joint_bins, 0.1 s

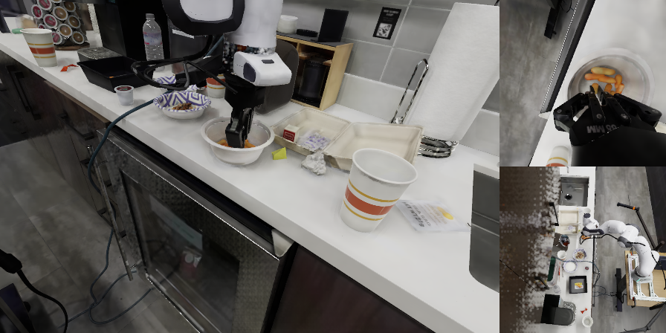R joints -31 37 -5 -93 5 129 26, 562 -394 15, -2 2 -100, 90 43 -1, 13. Camera 207 -687 304, 66 48 -58, 64 -76 10

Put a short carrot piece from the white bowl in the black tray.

128 128 128 128 128 128 128 0
